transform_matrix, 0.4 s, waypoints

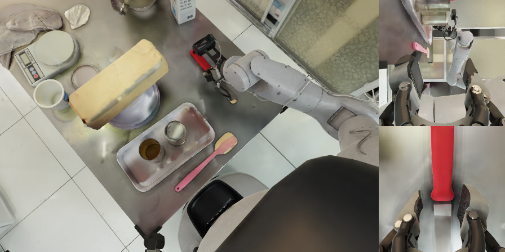R 452 -313 26, 53 -3 -85, -8 -100 -1, 51. L 169 192 86, 68 -73 0, 0 0 100, 54. Camera 229 -2 796, 16 -15 -98, -68 -74 0
right matrix: 0.845 -0.085 0.528 0.452 -0.079 -0.996 -0.033 -0.313 0.529 -0.013 -0.848 0.026; gripper: 0.051
left matrix: 0.733 0.001 0.680 0.169 0.680 0.003 -0.733 0.192 -0.003 1.000 0.002 0.086; gripper: 0.054

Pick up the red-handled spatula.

right matrix: 0.844 -0.082 0.529 0.452 -0.072 -0.997 -0.041 -0.315 0.531 -0.004 -0.848 0.011
left matrix: 0.734 0.000 0.679 0.169 0.679 0.002 -0.734 0.192 -0.001 1.000 0.001 0.086
